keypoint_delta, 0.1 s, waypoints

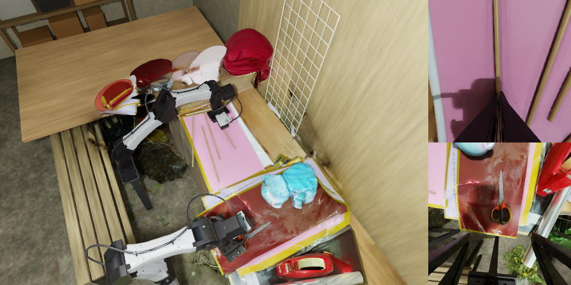R 58 1008 260, 35 91 22, 53 0 -85, 98. L 33 1157 880, 18 97 -14, -89 10 -44, 5. Camera 1195, 0 83 55, 100 0 0

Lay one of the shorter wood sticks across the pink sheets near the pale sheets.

R501501501497500502501499494 L536453444533496515523492509
